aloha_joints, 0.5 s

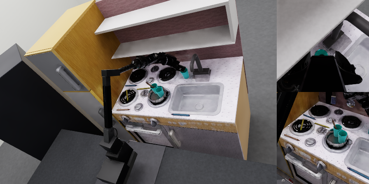R joints -7 43 -14 -34 35 63, 494 -113 96, 44 -41 -80, -70 -71 -2, 55. Camera -199 -510 749, 52 57 -64, 36 -82 -44
[-0.119, 0.746, -0.252, -0.592, 0.606, 1.091, 0.98]

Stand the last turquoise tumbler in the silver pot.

[-0.107, 0.821, -0.314, -0.609, 0.615, 1.102, 1.00]
